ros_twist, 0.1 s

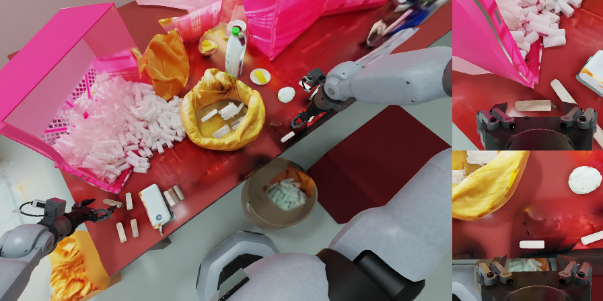R 356 -511 153, 17 0 -98, -1 -100 0, 84. L 555 253 59, 32 -39 -86, -77 -63 0, 90. Camera 173 -32 907, 31 -23 -92, -59 -81 0

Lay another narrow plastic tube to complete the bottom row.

right_twist: {linear: {x: 0.000, y: 0.000, z: 0.000}, angular: {x: 0.00, y: 0.00, z: 0.00}}
right_gripper: {position: 0.085}
left_twist: {linear: {x: 0.011, y: -0.003, z: -0.070}, angular: {x: 0.00, y: 0.00, z: 0.00}}
left_gripper: {position: 0.090}
